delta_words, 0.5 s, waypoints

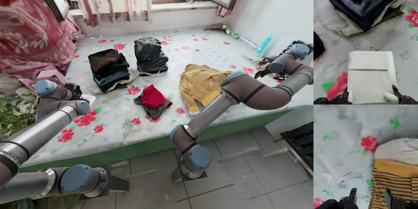R 858 621 774, 6 92 38, -98 13 -17, 51. L -541 654 520, -2 91 40, 99 9 -14, 68. Camera 844, 0 79 61, 100 0 0

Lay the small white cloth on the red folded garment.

R up 1 tipaway 0 close 1 L right 210 down 10 away 130 cw 24 close 39
